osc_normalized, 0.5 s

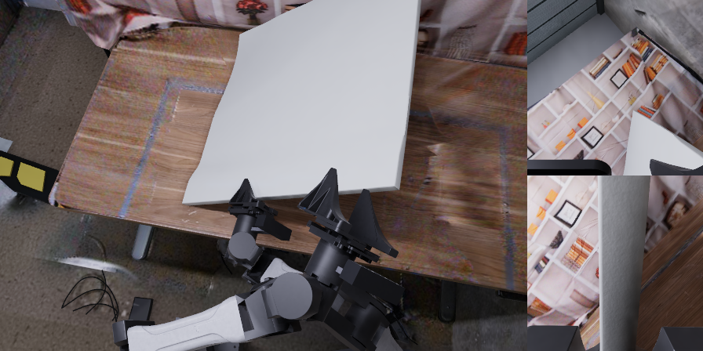R 390 175 164, 99 -15 5, -7 -66 -75, 19. L 261 -12 528, 89 -35 30, -9 -77 -63, 74. Camera -4 84 1139, 40 5 -92, 13 -99 0

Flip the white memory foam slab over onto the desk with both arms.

[-0.017, -0.200, -0.229, 0.346, -0.015, 0.004, 1.00, 0.081, 0.402, -0.160, -0.043, 0.078, 0.062, -1.00]
